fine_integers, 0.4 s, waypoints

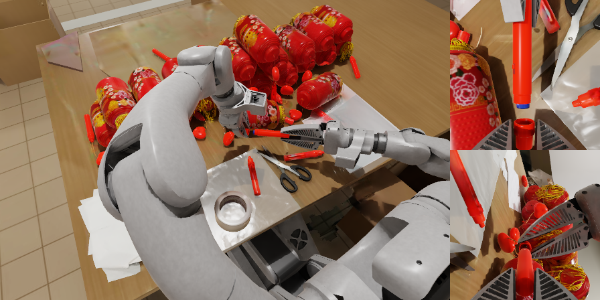R 384 -162 102, 77 60 -20, 24 2 97, 20. L 477 -77 85, 3 -36 -93, -65 70 -29, 23. Camera 55 287 749, 48 -33 -81, -56 -83 0
38440,-16165,10193,10610,18442,16047,1977,47724,-7724,8488,10558,-28052,5380,2309

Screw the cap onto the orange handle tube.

38800,-15708,10057,10588,18457,16040,0,47716,-7727,8484,10557,-28042,5382,0
